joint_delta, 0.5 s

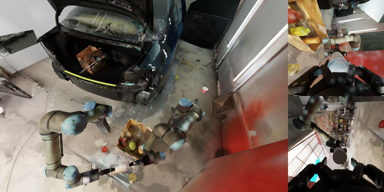R joints -141 -12 83 -261 -118 -98, -483 105 484, -18 97 14, 5 16 -99, 87. L joints 255 -49 103 -73 -27 -68, -506 224 494, 19 -97 -14, -6 -15 99, 66. Camera -578 33 1508, 63 -8 -77, -7 -100 4

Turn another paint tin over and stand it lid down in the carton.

R468534385567533500501 L500500500500500500460
